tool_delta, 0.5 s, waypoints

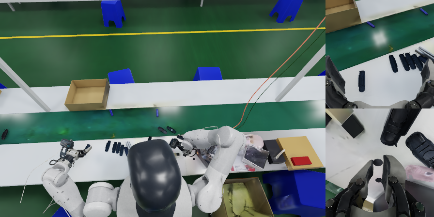R 181 1259 436, 0 100 0, 52 0 85, 13. L -505 1033 425, 29 28 91, 95 0 -30, 126. Camera 1280, 0 83 56, 100 0 0

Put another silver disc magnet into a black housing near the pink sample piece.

R560525474500500534495
